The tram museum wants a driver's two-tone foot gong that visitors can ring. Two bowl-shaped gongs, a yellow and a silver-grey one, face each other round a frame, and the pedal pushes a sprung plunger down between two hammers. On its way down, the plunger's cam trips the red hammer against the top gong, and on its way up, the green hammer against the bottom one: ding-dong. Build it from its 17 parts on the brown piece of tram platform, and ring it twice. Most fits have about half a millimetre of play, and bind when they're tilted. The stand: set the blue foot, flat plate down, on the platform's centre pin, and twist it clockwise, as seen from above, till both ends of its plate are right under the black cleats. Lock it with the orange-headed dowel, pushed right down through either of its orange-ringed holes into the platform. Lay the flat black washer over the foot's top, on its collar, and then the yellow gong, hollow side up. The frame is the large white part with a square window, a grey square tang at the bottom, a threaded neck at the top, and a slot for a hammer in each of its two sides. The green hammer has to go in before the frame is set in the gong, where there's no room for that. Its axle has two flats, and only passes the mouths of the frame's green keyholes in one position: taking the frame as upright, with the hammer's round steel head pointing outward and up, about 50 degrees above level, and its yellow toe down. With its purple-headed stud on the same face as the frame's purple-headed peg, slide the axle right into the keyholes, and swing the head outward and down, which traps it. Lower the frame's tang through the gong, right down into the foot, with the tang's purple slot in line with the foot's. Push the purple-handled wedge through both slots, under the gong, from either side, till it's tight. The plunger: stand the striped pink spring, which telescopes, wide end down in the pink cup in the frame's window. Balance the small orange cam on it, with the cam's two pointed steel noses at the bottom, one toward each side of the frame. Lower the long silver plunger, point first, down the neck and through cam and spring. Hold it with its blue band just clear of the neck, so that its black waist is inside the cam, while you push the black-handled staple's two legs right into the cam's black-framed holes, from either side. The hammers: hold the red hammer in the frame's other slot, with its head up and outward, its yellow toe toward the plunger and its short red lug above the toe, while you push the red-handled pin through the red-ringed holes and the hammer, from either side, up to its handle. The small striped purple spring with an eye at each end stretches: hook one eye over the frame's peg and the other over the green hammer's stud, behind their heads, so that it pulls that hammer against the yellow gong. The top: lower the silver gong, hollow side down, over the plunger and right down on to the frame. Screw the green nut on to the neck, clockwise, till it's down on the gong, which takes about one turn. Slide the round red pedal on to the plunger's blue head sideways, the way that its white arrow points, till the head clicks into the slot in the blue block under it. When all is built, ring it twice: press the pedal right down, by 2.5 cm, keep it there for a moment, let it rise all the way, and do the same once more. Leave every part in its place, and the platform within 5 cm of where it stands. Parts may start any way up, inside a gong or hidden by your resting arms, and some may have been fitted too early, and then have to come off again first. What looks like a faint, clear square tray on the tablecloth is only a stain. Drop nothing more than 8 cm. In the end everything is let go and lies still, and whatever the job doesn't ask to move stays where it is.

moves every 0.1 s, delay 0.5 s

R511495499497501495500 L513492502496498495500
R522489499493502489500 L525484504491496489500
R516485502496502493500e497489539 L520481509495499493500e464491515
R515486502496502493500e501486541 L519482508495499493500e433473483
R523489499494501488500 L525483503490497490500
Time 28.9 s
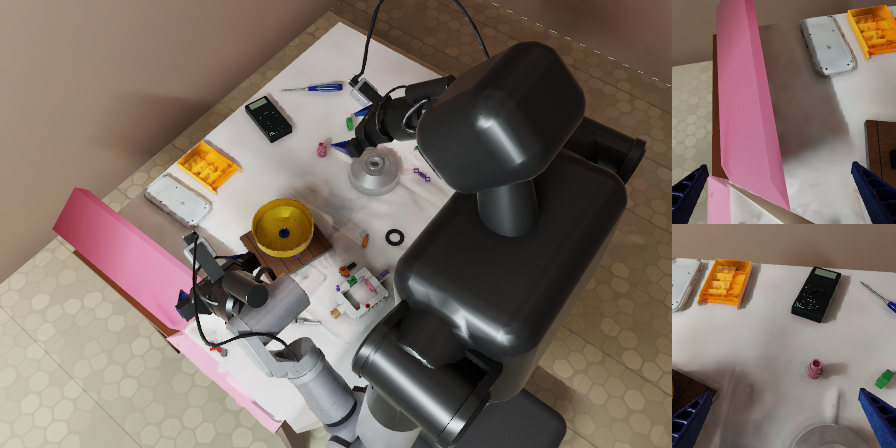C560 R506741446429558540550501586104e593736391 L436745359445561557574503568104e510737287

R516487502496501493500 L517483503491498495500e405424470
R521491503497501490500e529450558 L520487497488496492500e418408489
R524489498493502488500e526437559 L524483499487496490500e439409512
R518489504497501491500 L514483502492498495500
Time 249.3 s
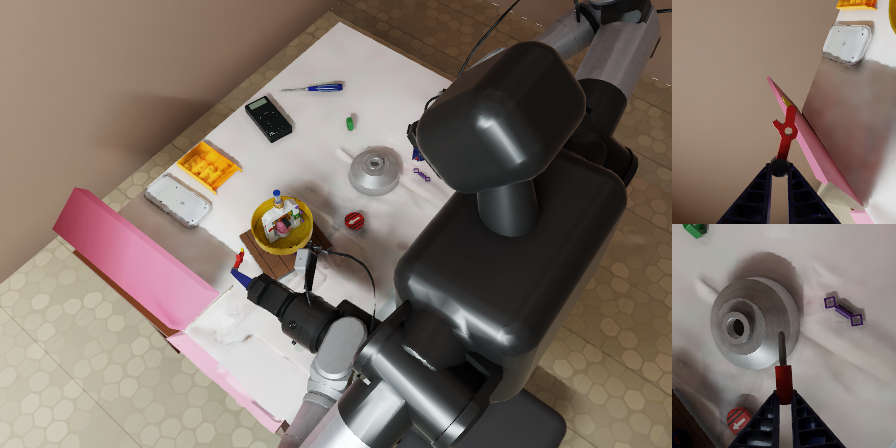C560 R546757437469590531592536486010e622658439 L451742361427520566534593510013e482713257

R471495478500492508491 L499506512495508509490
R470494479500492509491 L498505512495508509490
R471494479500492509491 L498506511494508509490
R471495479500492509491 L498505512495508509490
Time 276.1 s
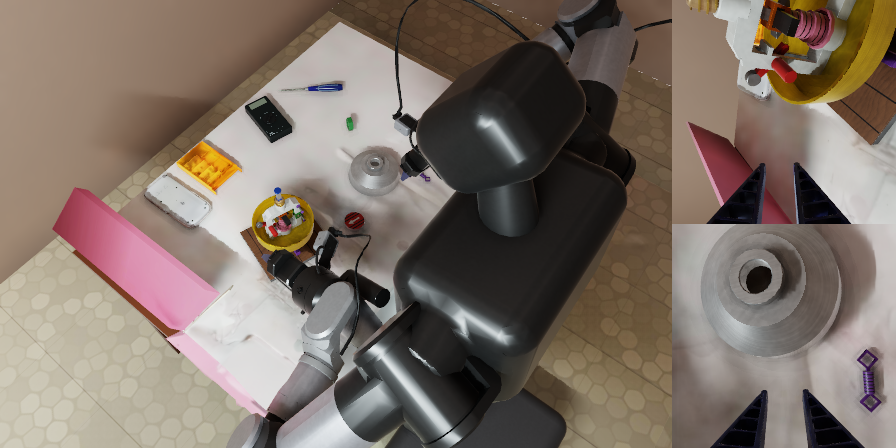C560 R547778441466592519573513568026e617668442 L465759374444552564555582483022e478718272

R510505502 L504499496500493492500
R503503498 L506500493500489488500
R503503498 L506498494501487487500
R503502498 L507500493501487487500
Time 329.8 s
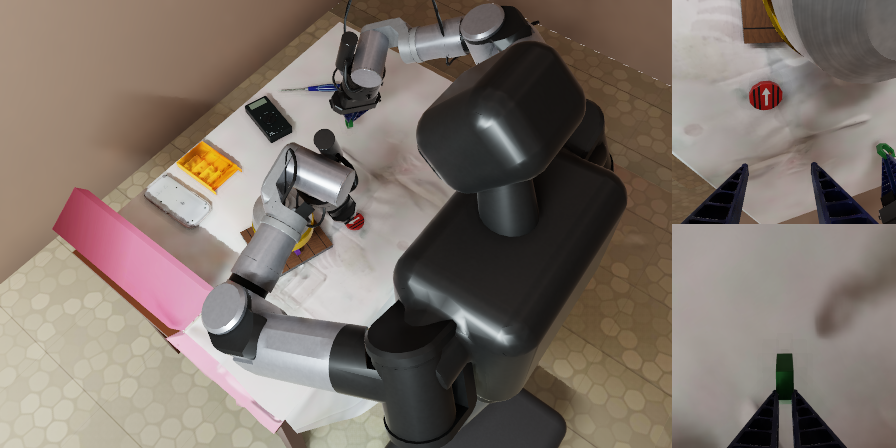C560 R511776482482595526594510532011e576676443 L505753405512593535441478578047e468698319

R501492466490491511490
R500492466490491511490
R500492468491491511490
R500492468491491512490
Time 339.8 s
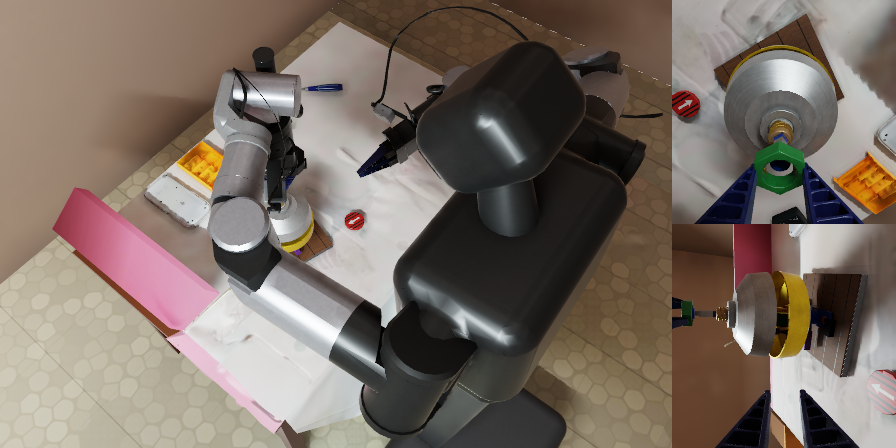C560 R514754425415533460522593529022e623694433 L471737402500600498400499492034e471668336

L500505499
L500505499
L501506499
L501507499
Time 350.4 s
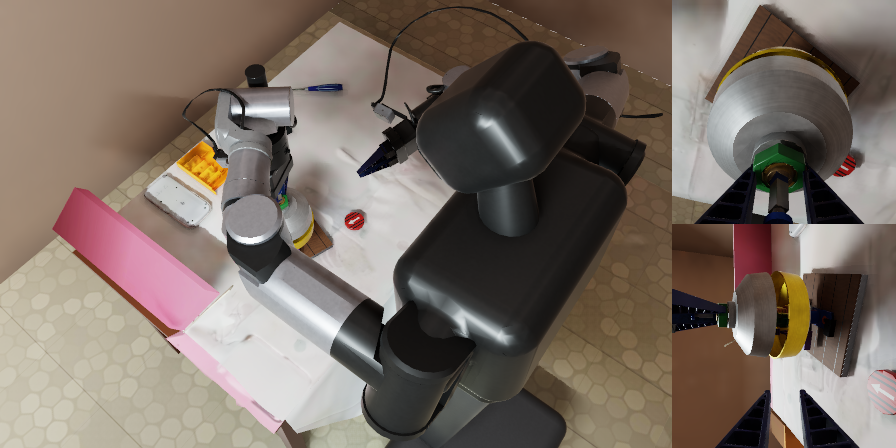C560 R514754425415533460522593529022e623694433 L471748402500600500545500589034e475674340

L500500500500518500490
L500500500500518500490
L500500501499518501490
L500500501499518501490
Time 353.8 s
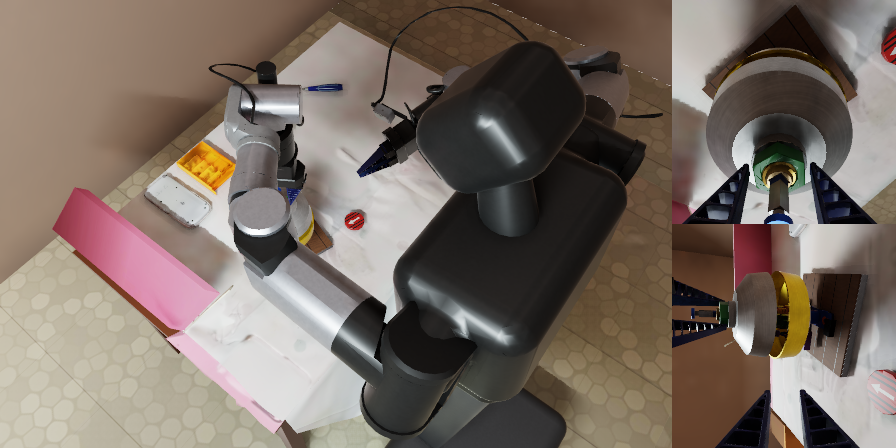C560 R514754425415533460522593529022e622694433 L471749403500600500600500491045e477673342

R499509496514488501529 L497473491504498501500
R499509496514488501510 L494484479507496502500
R499510496514488501500 L493503473511495502500
R500509496514488501500 L496516475514493503500
R500509496513489501500 L497524472514493503460
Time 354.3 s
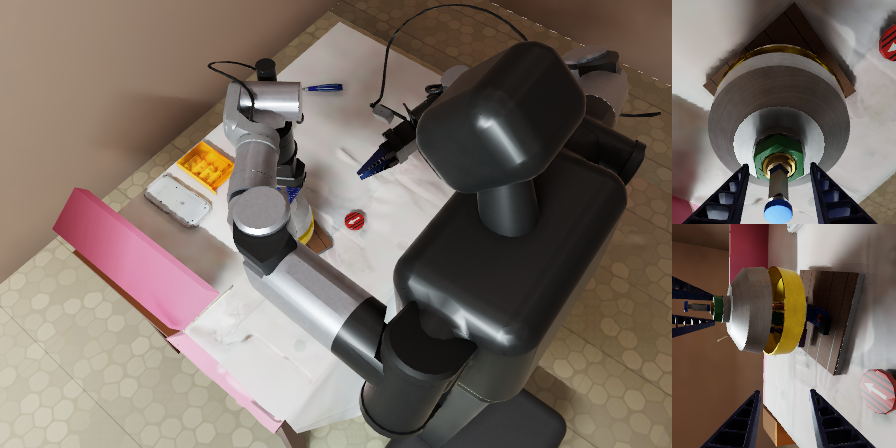C560 R514756424418537457520590539055e621694434 L471743402500600500600500491045e474672338

R500508495513489501500 L498524473515494503460
R500504497508493500500 L501515482508497502468
R499505498509493500500 L503517483508496502488
R500509497513490500500 L499521482514492503500
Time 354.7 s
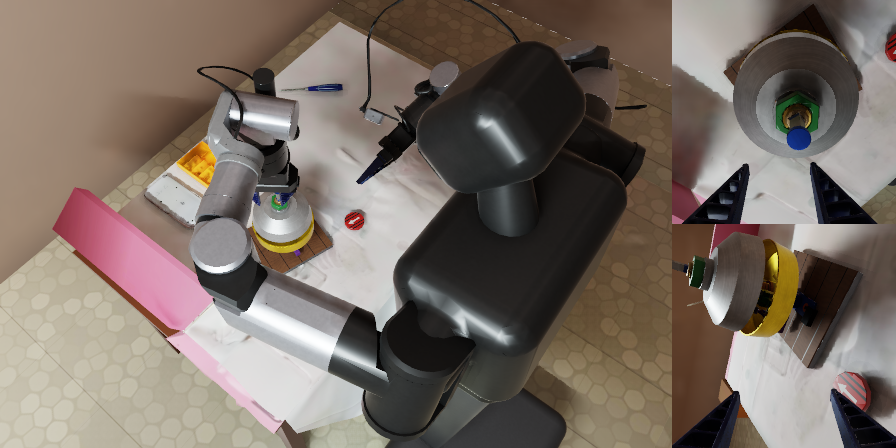C560 R514761422425546452510580560065e617693437 L466742393495599515600505503045e463671323

R499508495514488501500 L503531474513492503500
R499508496514488501500 L509532479513493503500
R499505498508493501500 L510521486507496500500
R499504498508493501500 L512521490507496500500
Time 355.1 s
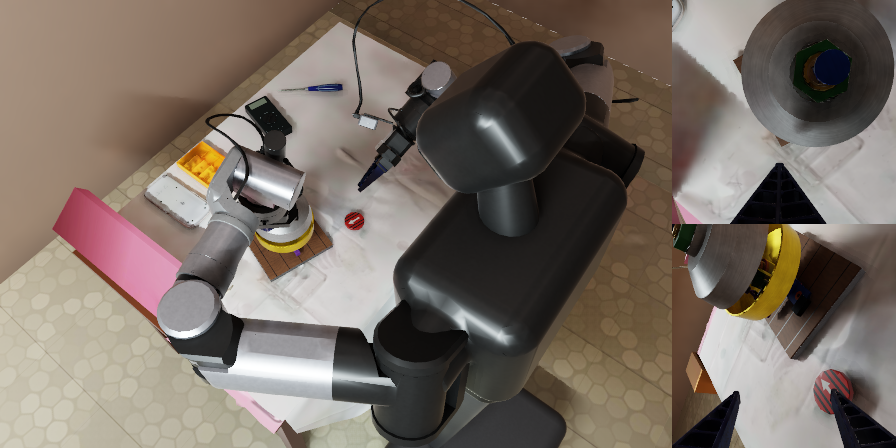C560 R514764421432554450502569572065e614692438 L465748387488594533599508513000e456676303

R500509497512490500500 L511524497514492504500
R499508495513488501500 L523535494513492502500
R499508495513488501500 L528533499513492502500
R499505496508493501500 L517520499508495501500e518536490
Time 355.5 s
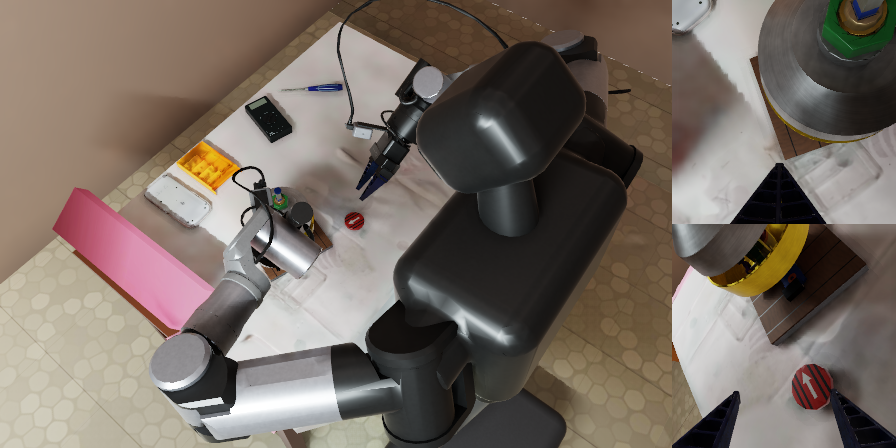C560 R514768419439562451490556582065e610690440 L466760378481587546597508525000e456684289

R499504495508493501500 L518520500507495500500e522536490
R500508497512490501500 L517520508514492503500
R499507496512489501500 L524529504513492502500
R499507495511491500500 L519527502509492501500
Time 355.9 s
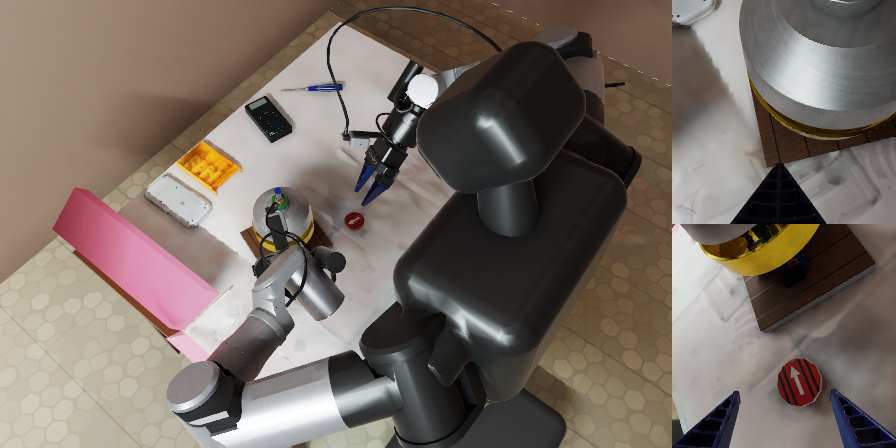C560 R515772419446571454476539589065e608689441 L471769379468572561592508538000e462698283

R499505495508493501500 L514520503507494501500
R499504495507493501500 L504514506504496501500
R500504497507494500500 L499510509
R499502496505495501500 L496504511502499501500
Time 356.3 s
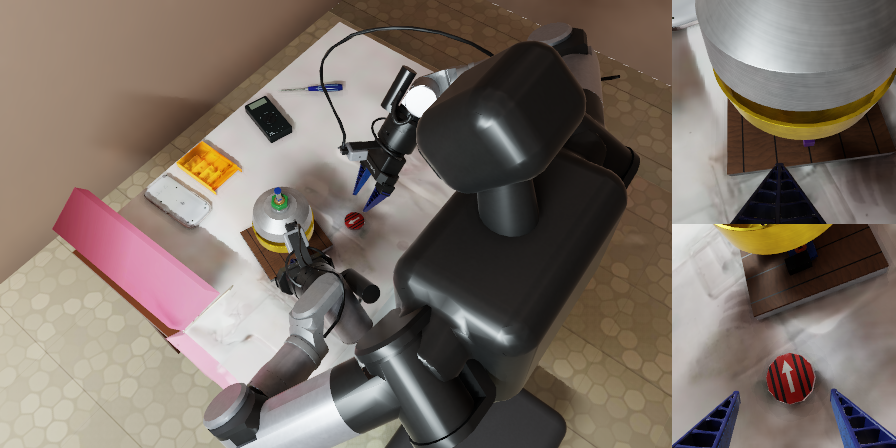C560 R515775418451577459465526590065e605688442 L478777381460560570588504547000e472714280

R500503497504496500500 L495501510
R499503498504496500500 L496503507
R499501498503497500500 L497501506
R500503498504496500500 L498500503
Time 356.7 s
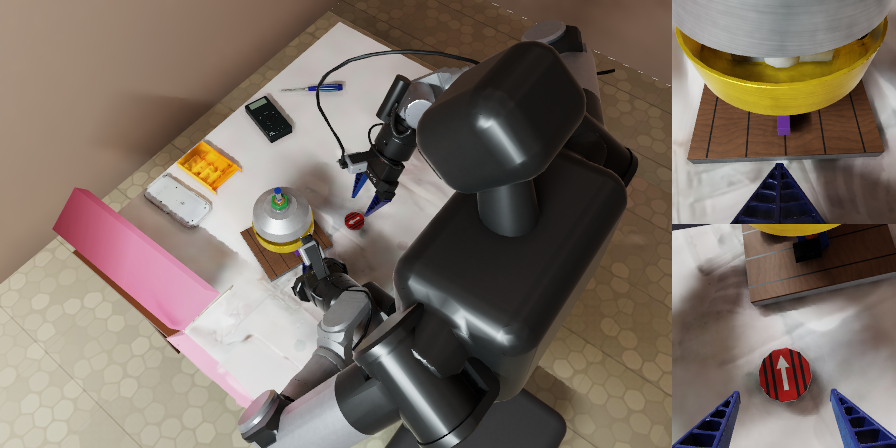C560 R514777417454581464456515589065e603687442 L482783384456555571585501553000e481722281

R500504497507494501500 L498500501
R500505496508493500500
R500504495506494500500
R500501497502497500500
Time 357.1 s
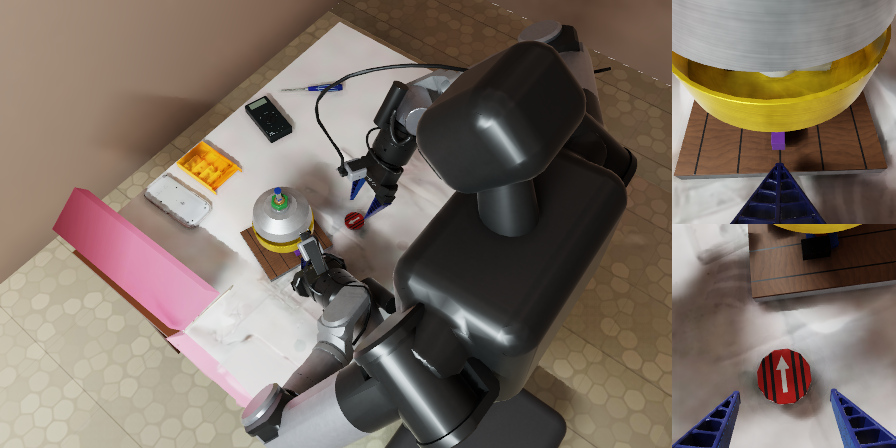C560 R514779416456584467451509587065e601687442 L481784387455553572585501553000e481723283

hold
hold
hold
hold
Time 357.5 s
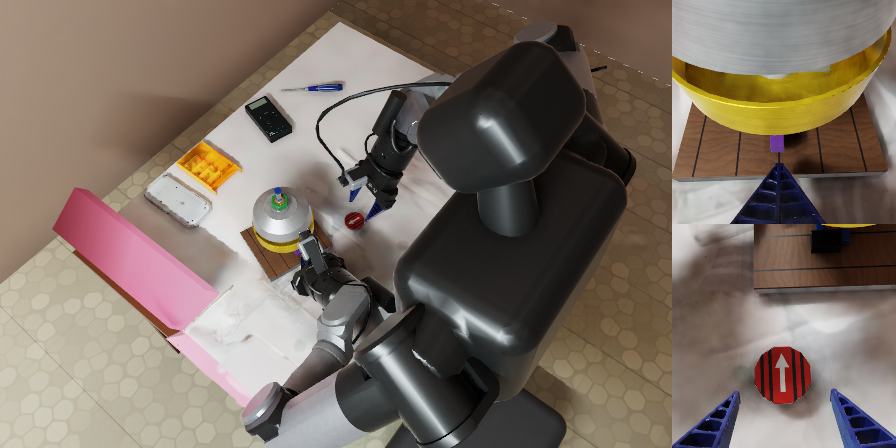C560 R514781415458586471444501583065e600688443 L481784387455553572585501553000e481723284

hold
hold
L499500502
L498500504
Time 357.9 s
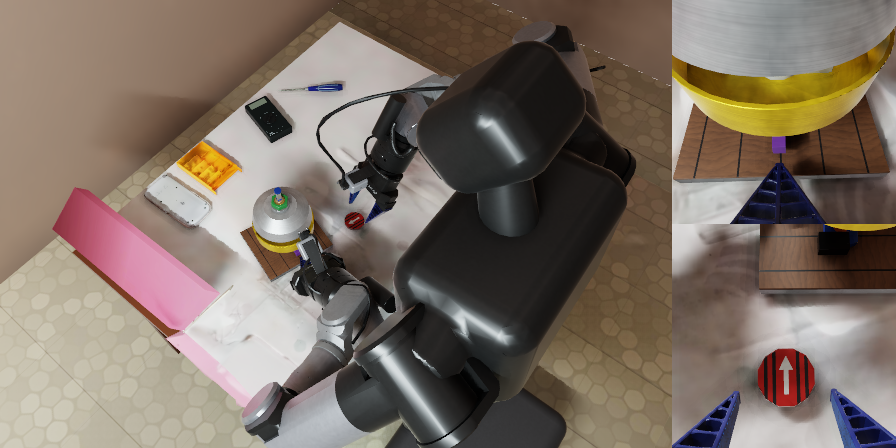C560 R514781415459586471444501583065e600688443 L480784387455553572585501553000e481723284

L498499504
L498499503
L498500504501499500500
L498500504
L498500503
L497500503
L497499504
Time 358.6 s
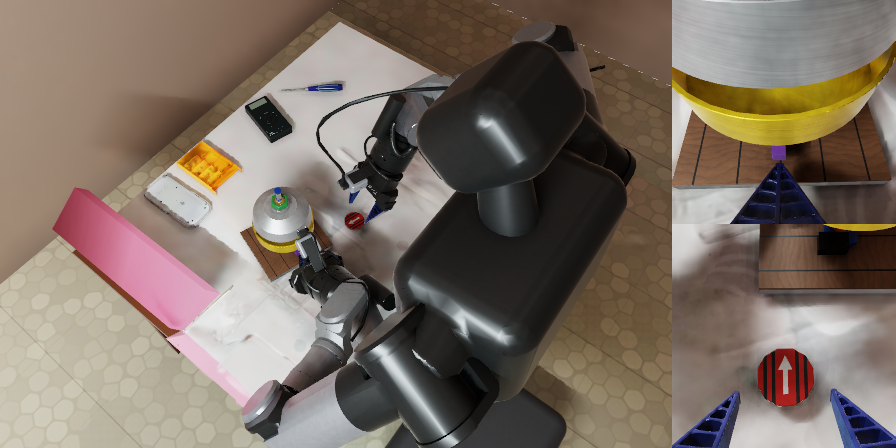C560 R514781415459586471444501583065e600688443 L480783389455553572585500553000e481723285

L496499505
L500500500
L500500500500500500500
hold
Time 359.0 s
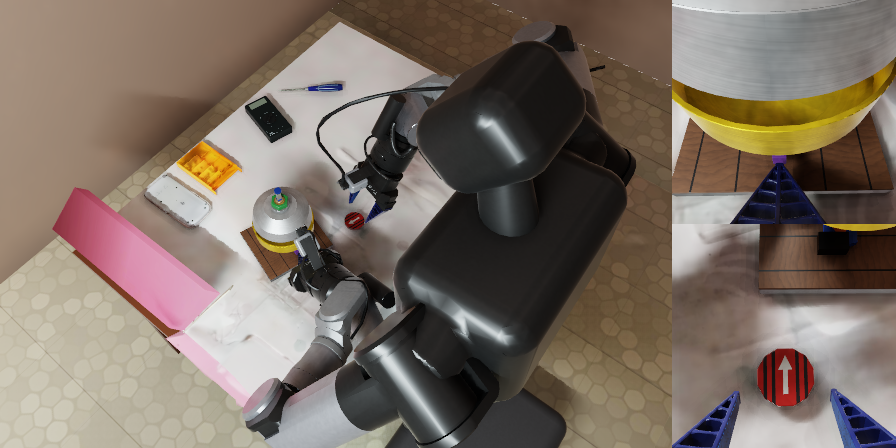C560 R514781415459586471444501583065e600688443 L479784390454553572584500554000e482724286

hold
hold
hold
R498509498
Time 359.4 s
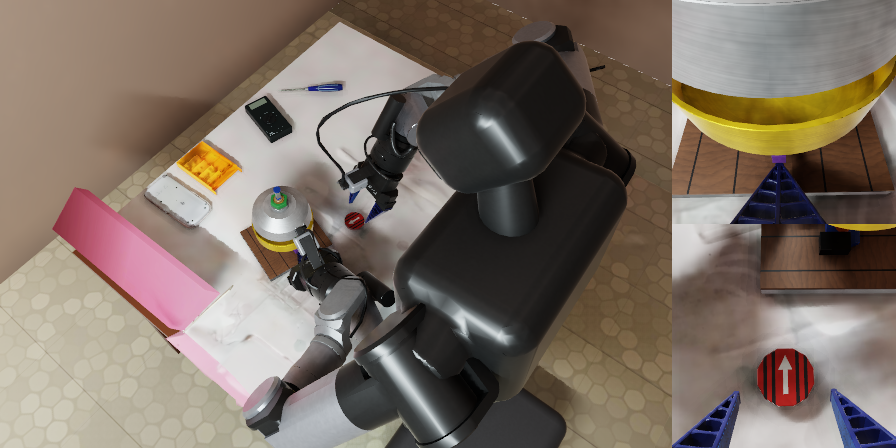C560 R514781415459586471444501583065e600688443 L479784390454553571584500554000e482724286

R495517497501500501500
R495518495
R497516496
R497511497
R499508497
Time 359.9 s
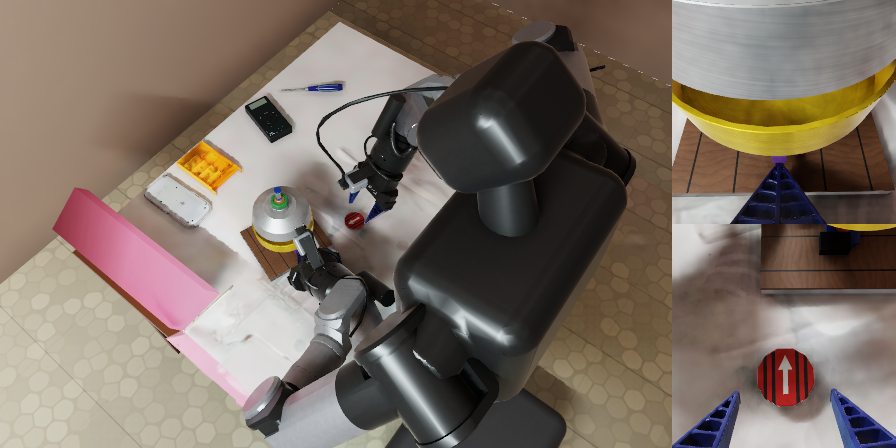C560 R514783415458586472444500583065e599689442 L479784390455553571584499554000e482724286

R499504498
R500502499
R499500499500500501460
R499500498500500501460
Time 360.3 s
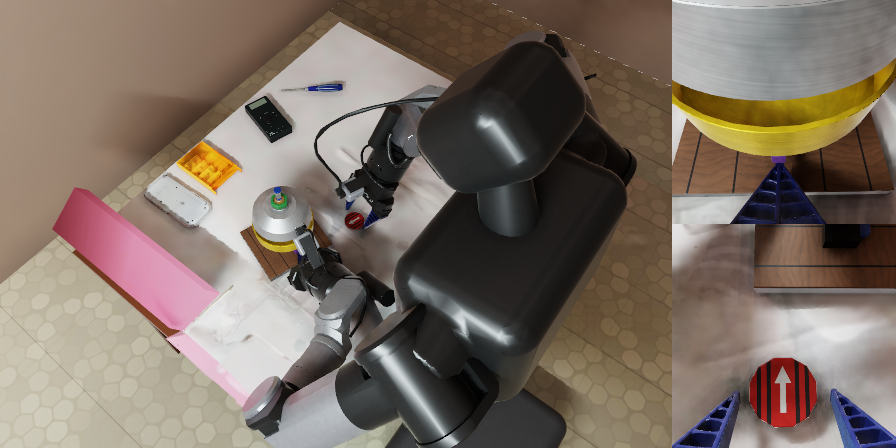C560 R512788414458586472444500583065e597693441 L479784391455553571584499554000e481724286

R500500498500500500460
R500500498499500500460
R500500498499500500460
R500500499500501500460
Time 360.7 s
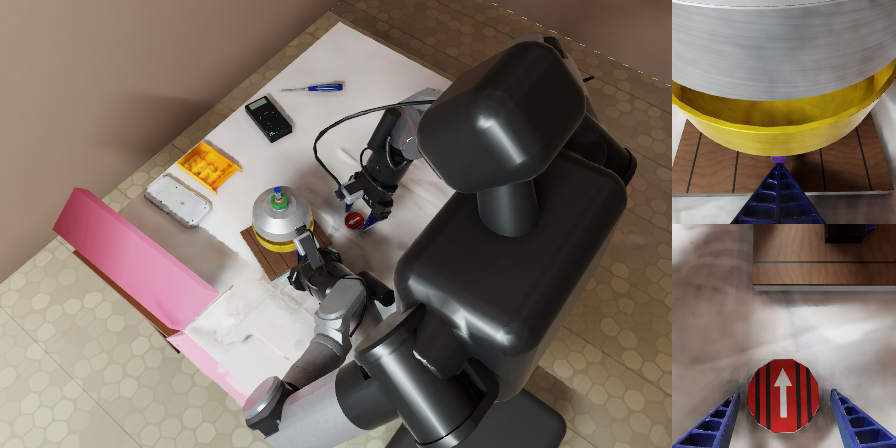C560 R512789414458586472444499583051e597693441 L479784391455553571584499554000e481724286

R500486499 L500496490500502503500
R500471498 L499493480501504505500
R493463499 L494493478501505507500
R489463498 L489490483501506509500
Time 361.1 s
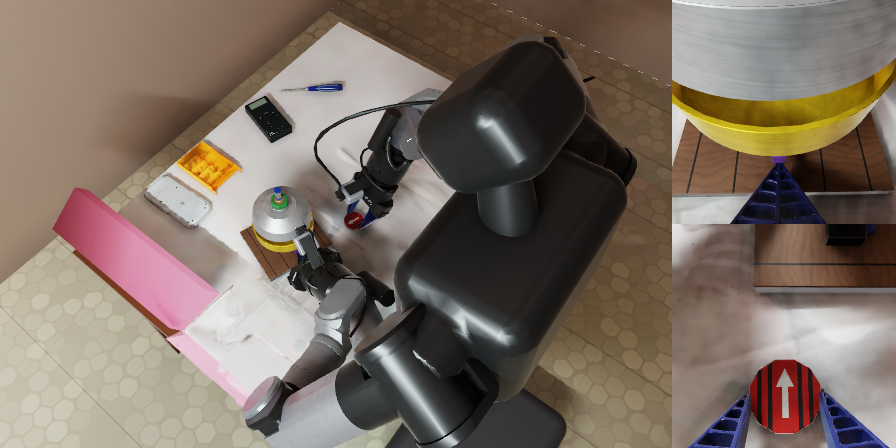C560 R512789414458586472444499583047e597693441 L479784391455553571584499554000e481723285

R489465498 L487489486501507509500
R484467497 L487489485501507509500
R479469496 L486489484501507510500
R475470495 L487490485501507509500
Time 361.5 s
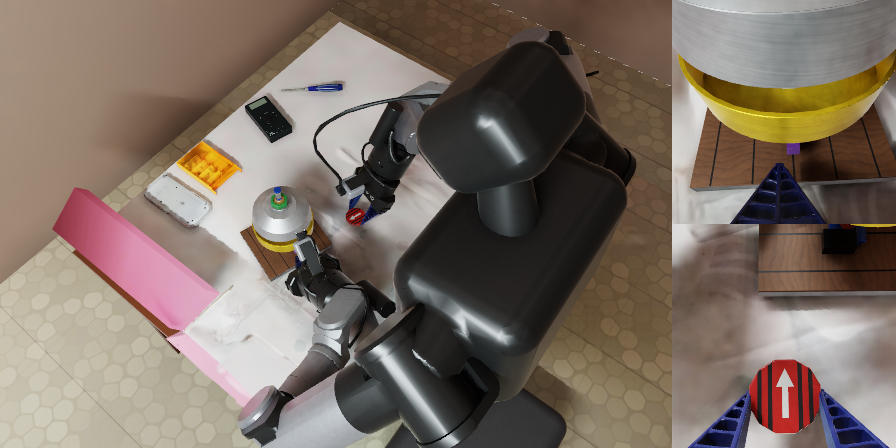C560 R512780414458587472445500583047e598689442 L477781385454548575587505550000e479721280

R475471496 L486489486501506509500
R475471496 L486487486501506510500
R475471496 L487488486501507509500
R471465496 L486482488501508511500e497482481
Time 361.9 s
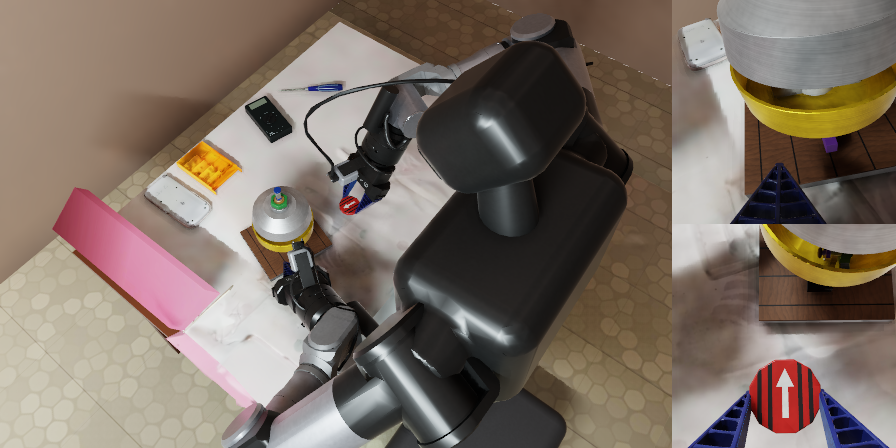C560 R507767413459587472445500583047e595684444 L470775380456540580590518541000e475714272

R467460495501501501490 L483475490501510514500e496479481
R463456495 L490471502502510515500
R464457494 L497471513502509515500
R468472492 L505473520503509513500
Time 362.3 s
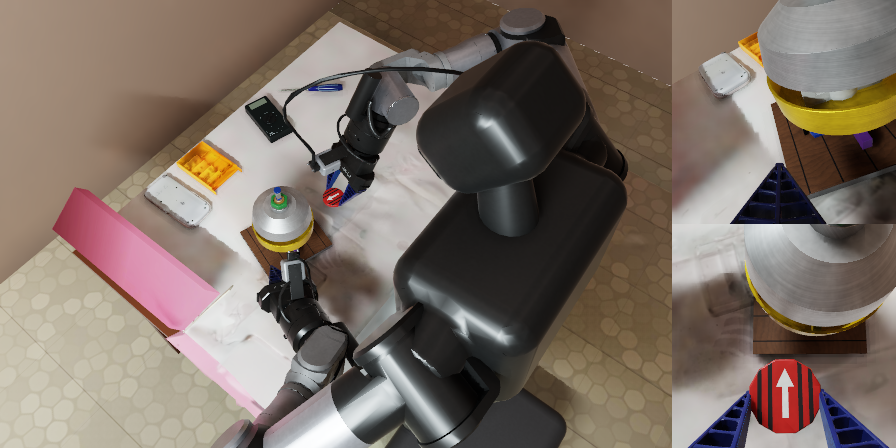C560 R497756411458587472444500583047e586681444 L464769375459531586590530532000e472707265

R475487490 L506478519503508511500
R483495491 L506484516502507509500
R490497496 L502492508500503505500
R497499499 L502494507500502504500
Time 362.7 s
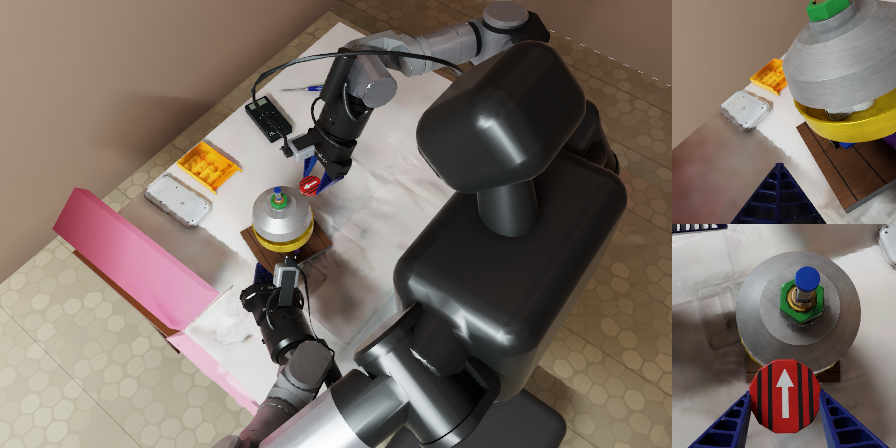C560 R484740409458587473445499583047e575677443 L460757375466521592585548520000e470701261

L504492508501504505500
L504492508501504505500
L501495506501502504500
L501496505501502503500
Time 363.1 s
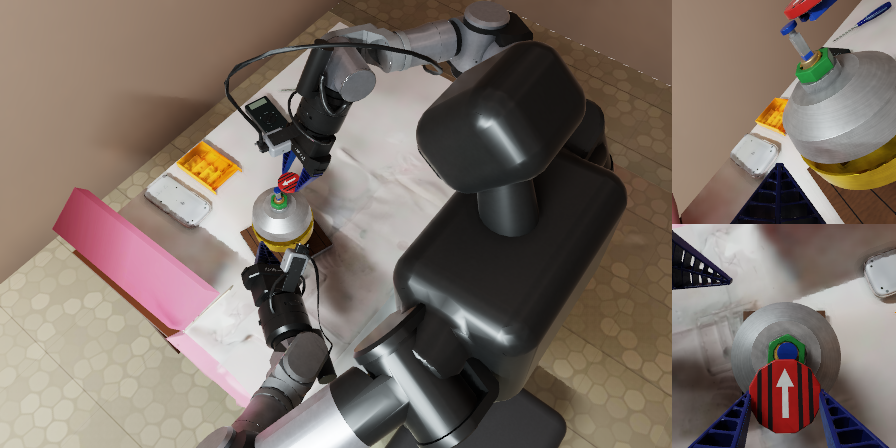C560 R476736406457586473445499583047e567675440 L462751381473515595580559514000e468700263

L501497504500502502500
L501497504500501502500
L501496504500501503500
L502495505501502502500
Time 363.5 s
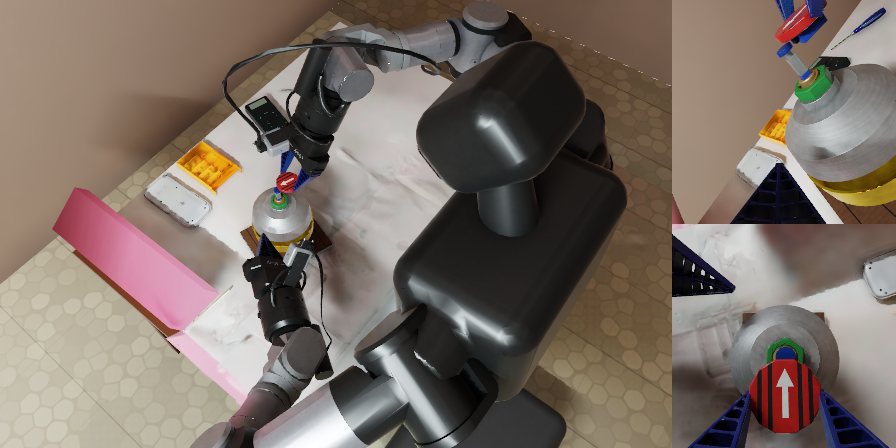C560 R476736406457586473445499584047e566675440 L463747384476511596576564511000e467699264

L502497503
hold
hold
hold
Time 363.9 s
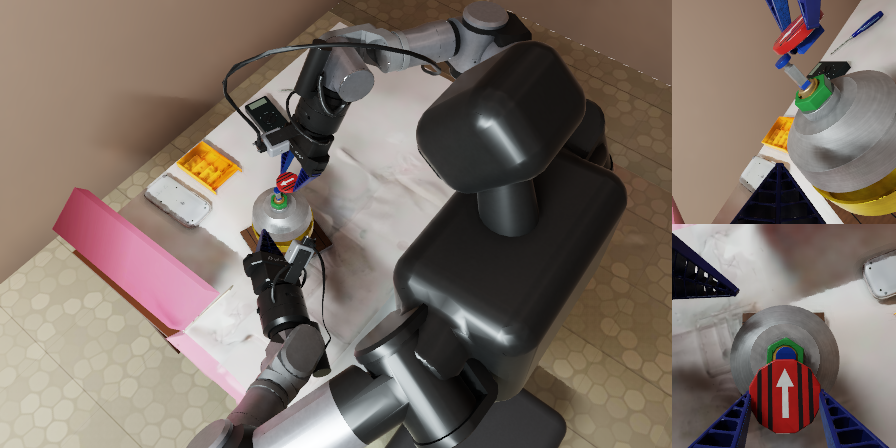C560 R476736406457586473445499584047e566675440 L464746386478510597574567510000e467699265

hold
hold
hold
R498500499500499500490
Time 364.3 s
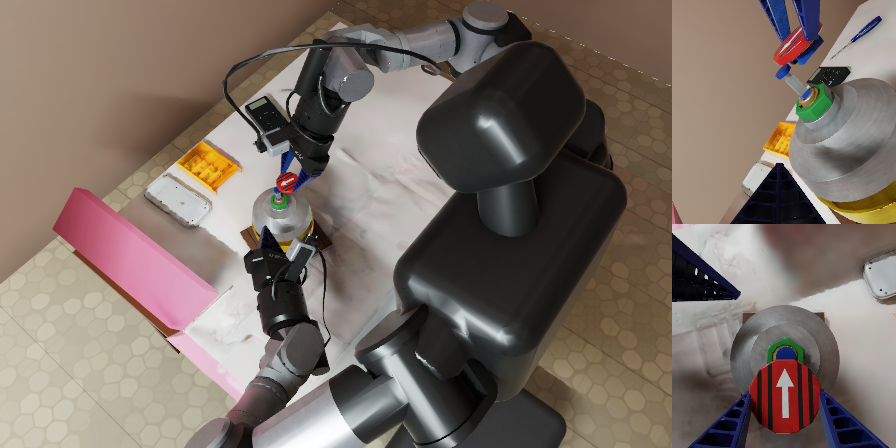C560 R476736406457587473445499584047e566675440 L464745387479510597574567509000e466699266

R496501499499498500490
R496500499
R496499499
R496499498
R496498498
R495498498
R494499497
R500500500
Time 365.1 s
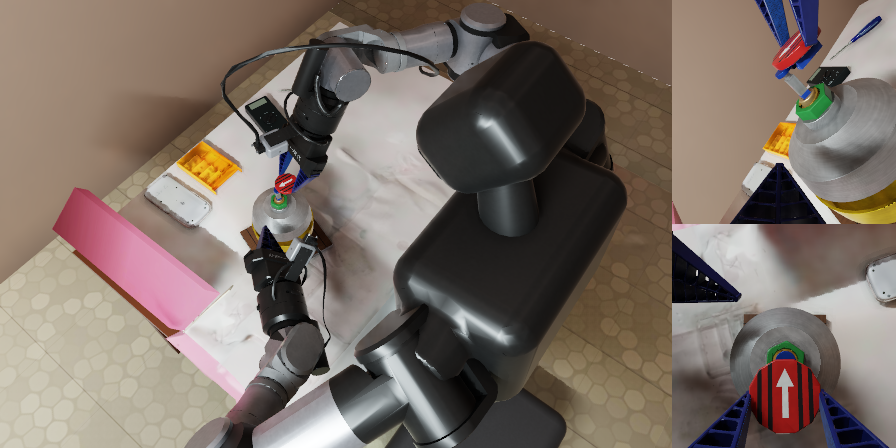C560 R475736405458586472444500583047e565675440 L464745387479510597574567509000e467699266

R500500500
hold
hold
hold
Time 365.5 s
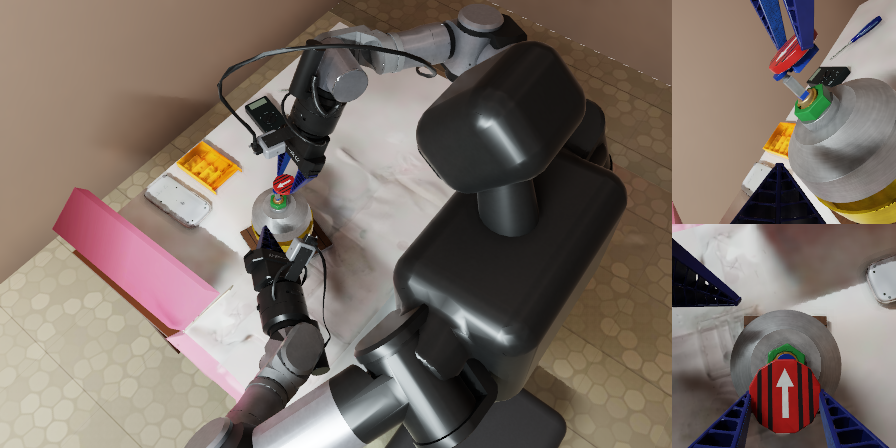C560 R474736405458587472444500583047e564675439 L464745387479510597574567509000e467699266

R499499500
R500498501
R500498501
R500497502
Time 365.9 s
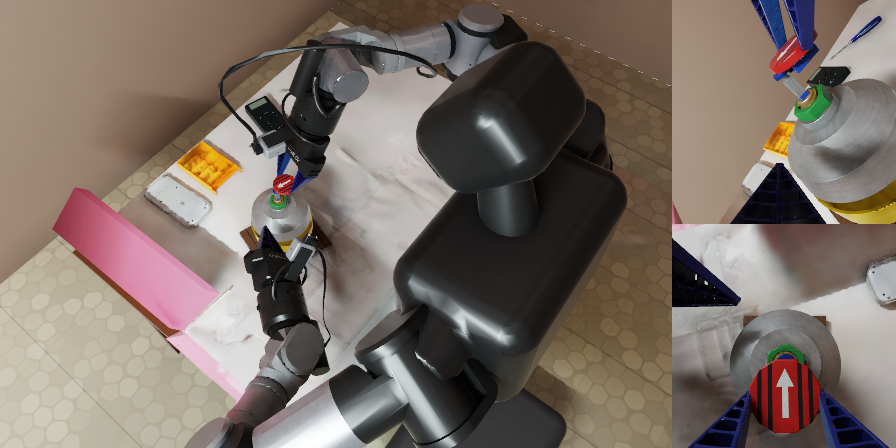C560 R475736405458586472444499583047e564675439 L464745387479510597574567509000e467699266

R499497501
R499497501
R499498501
R499498501
R499498501
hold
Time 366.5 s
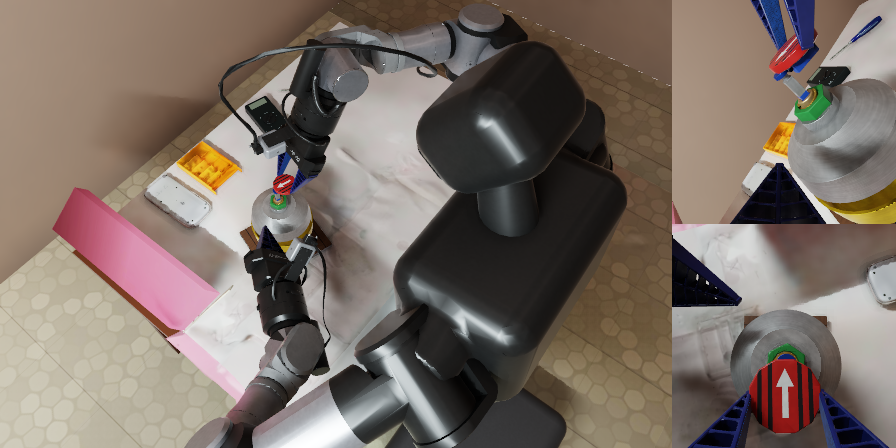C560 R475736405458586472444500583047e564675439 L464745387479510597574567509000e467699266

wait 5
R499500499
R498499498
R497499498
R497500498
R497500498
R500500500
R500500500
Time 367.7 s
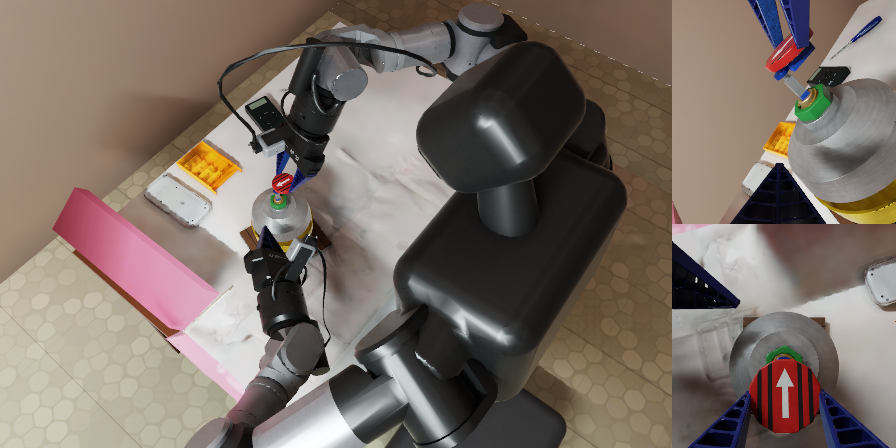C560 R474735405458586472443500582047e564675439 L464745387479510597574567509000e467699266

hold
hold
hold
R499501499
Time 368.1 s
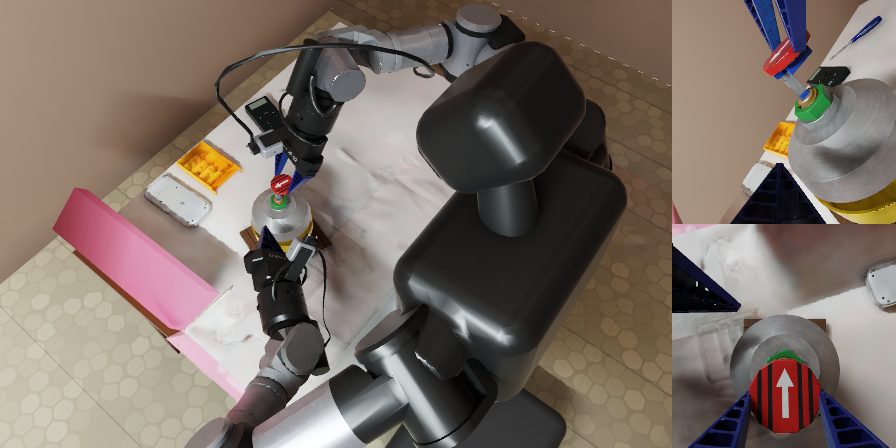C560 R473735405458586472443499582047e563675439 L464745387479510597574567509000e467699266

R499501498499500501490
R498501498
R498501498
R497500498
R497500498
R496500498
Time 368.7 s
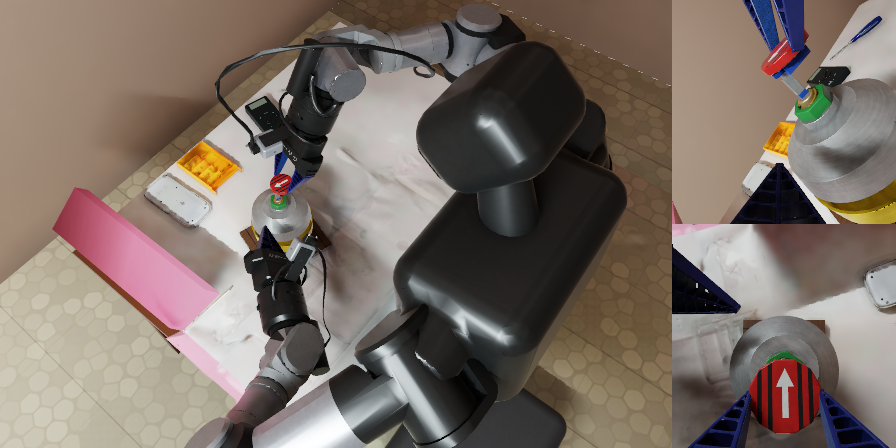C560 R473735404458586471444499583047e563675439 L464745387479510597574567509000e467699266

R496500497
R496500497
R496500498
R497500498
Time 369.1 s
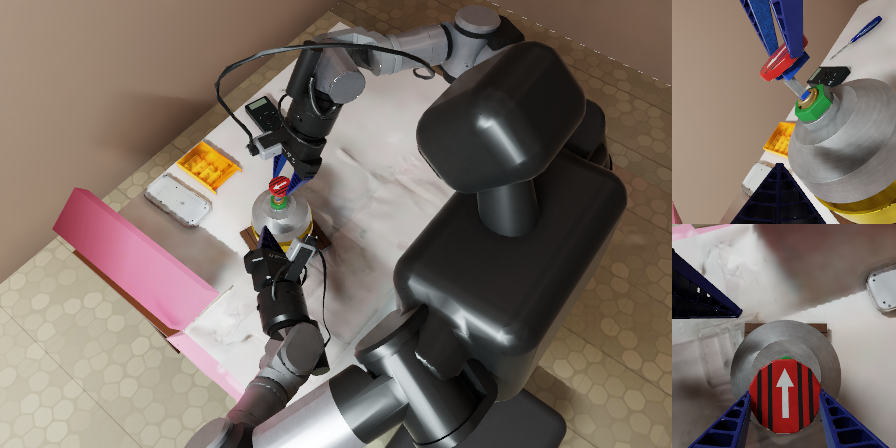C560 R472736404457586471444500583047e563676438 L464745387479510597574567509000e467699266

R498500499
R498500499
R498500499
hold
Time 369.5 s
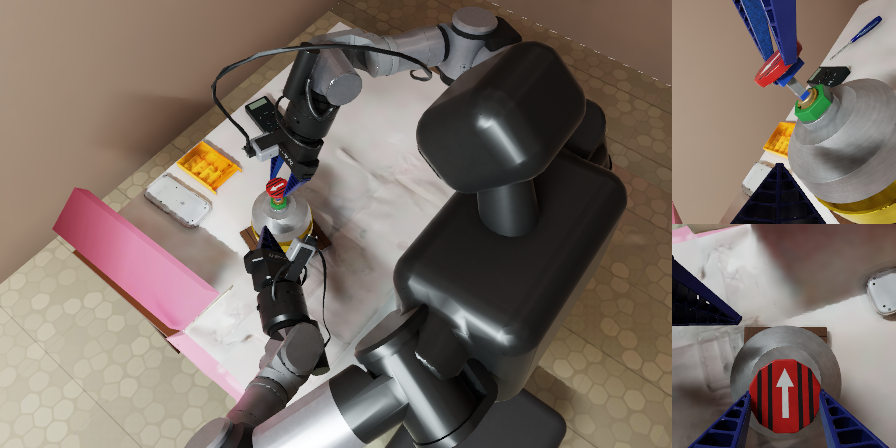C560 R471736403457586471444500583047e561676438 L464745387479510597574567509000e467699266

hold
hold
hold
R500500500
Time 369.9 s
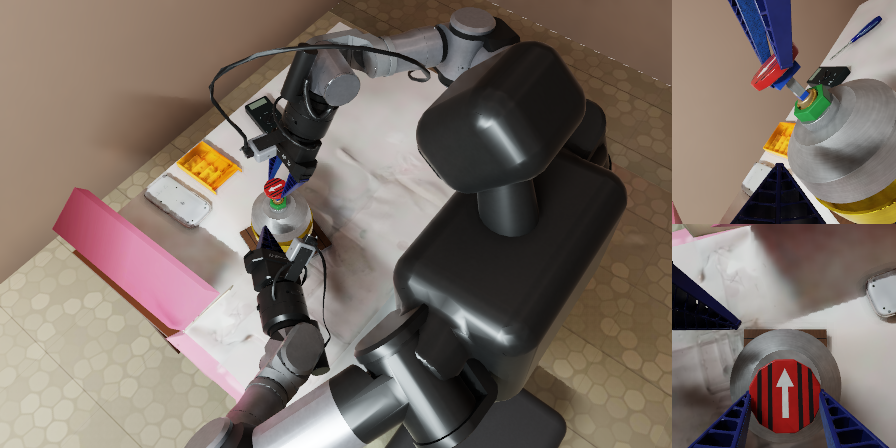C560 R470736402457586471444500583047e561676437 L464745387479510597574567509000e467699266

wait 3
R501500501
R502501501
R501501501
hold
R501500501500500500514
R501500501500500500514
R500500501500500500512
hold
hold
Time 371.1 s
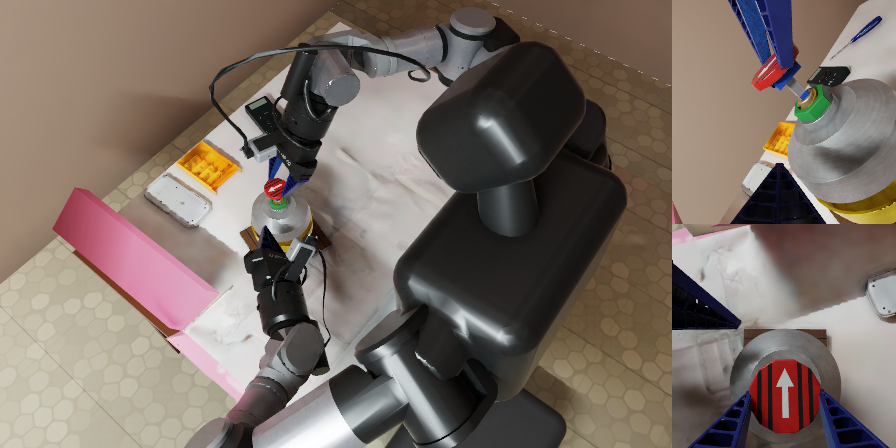C560 R470736402457586471443499582048e561676437 L464745387479510597574567509000e467699266

hold
hold
R501490501
R501479500
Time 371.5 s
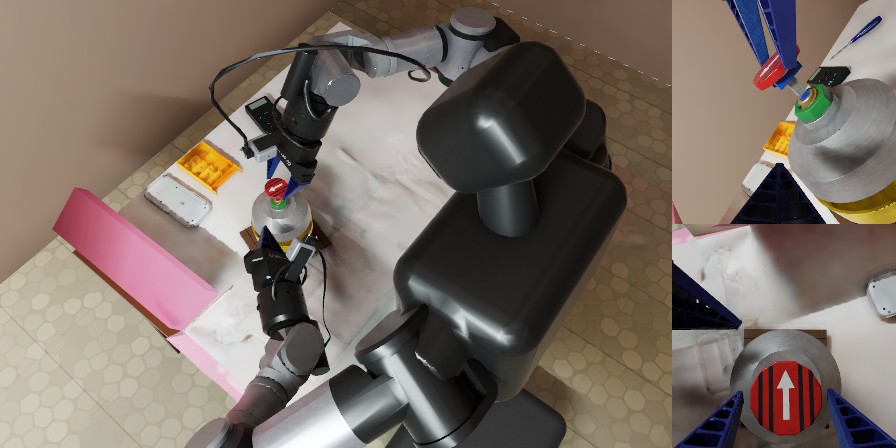C560 R470736402457586471443499582060e561675437 L464745387479510597574567509000e467699266

R499483501501500501460
R500494500501500501460
R501500501500500500460
R501501501500500500473
R500501501500500500488
hold
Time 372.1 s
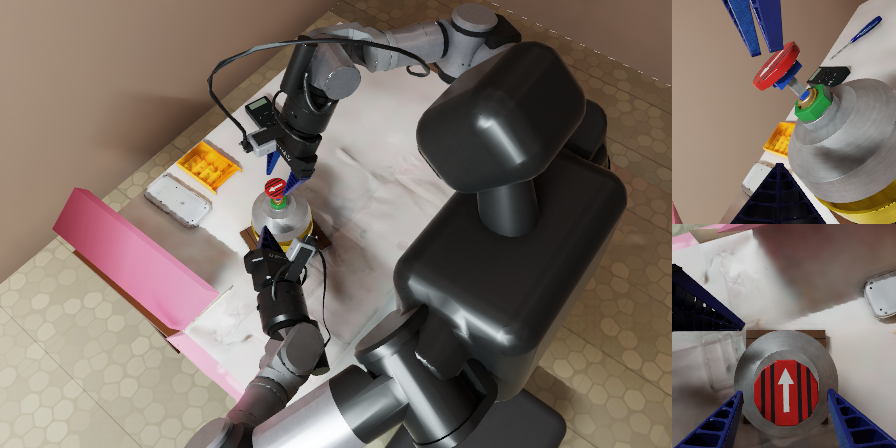C560 R470730402457585471443499582047e561674438 L464745387479510597574567509000e467699266

hold
hold
hold
hold
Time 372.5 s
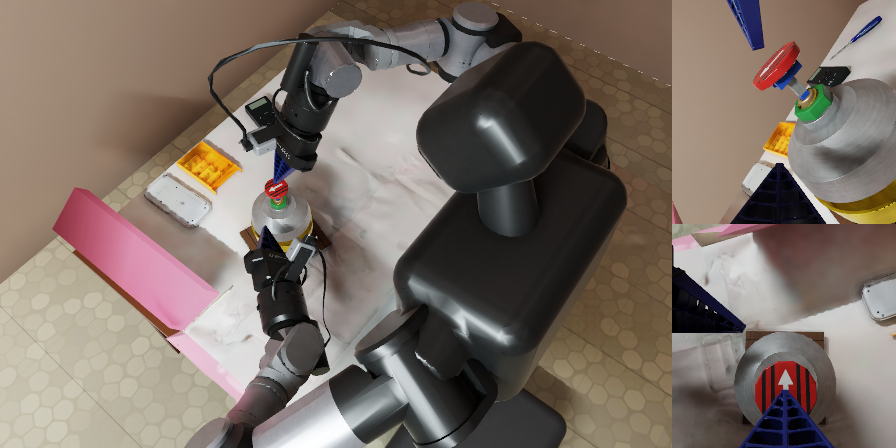C560 R470731402457586471443499582000e561673438 L464745387479510597574567509000e467699266

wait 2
R500505500
R500511500
R501515500
R502515500
R501514500
R502515499
R503513500
R503509500
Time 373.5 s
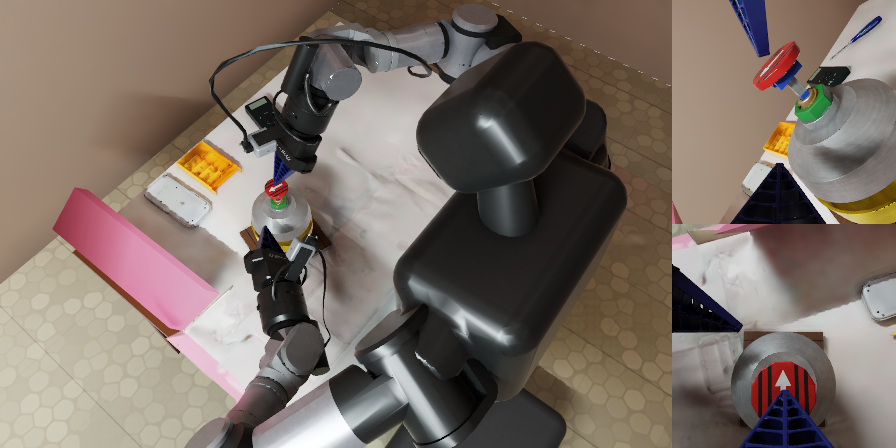C560 R470734403456585471443499582000e561675438 L464745387479510597574567509000e467699266

R503509500
R503510500
R503511500
R503511500
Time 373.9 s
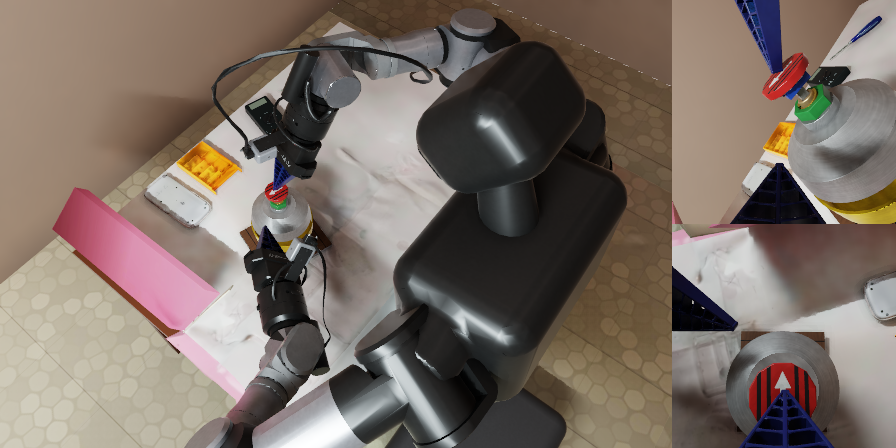C560 R470737402456585471443498582000e561677438 L464745387479510597574567509000e467699266

R503510500
R503508500
R504507500
R504507500
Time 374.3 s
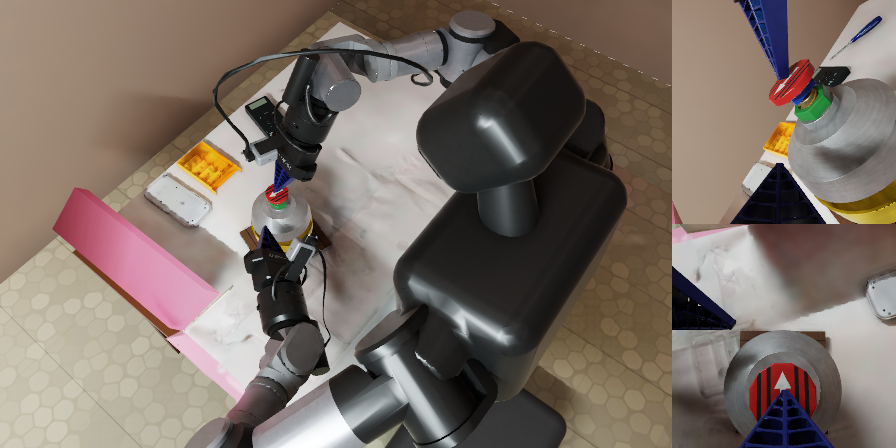C560 R470739402456585471443498582000e561678437 L464745387479510597574567509000e467699266

R504507500
R504507500
R504507500
R504507500
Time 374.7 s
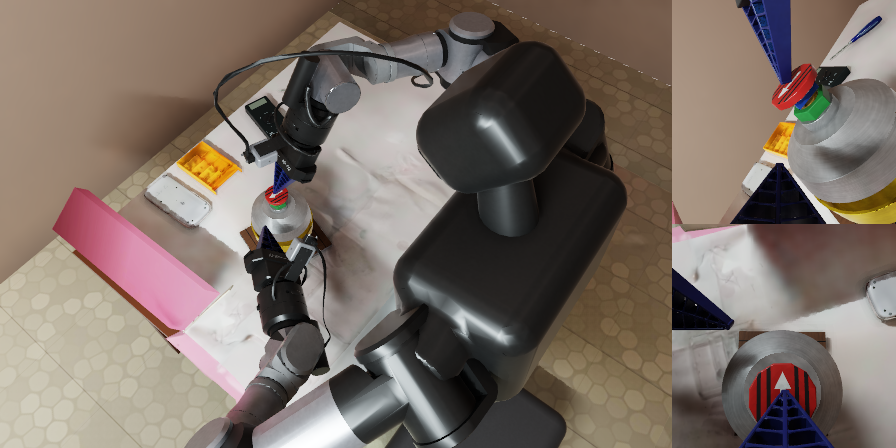C560 R470740402456585471443498582000e561678437 L464745387479510597574567509000e467699266

R504507500
R504507500
R504507500
R504507500
R504507500
R504507500
R504507500
R504507500
R504507500
R504502500
R504498500
R504493500
R503490501
R502489501
R502489501
R501488500
R501488500
R501493501
R500496501
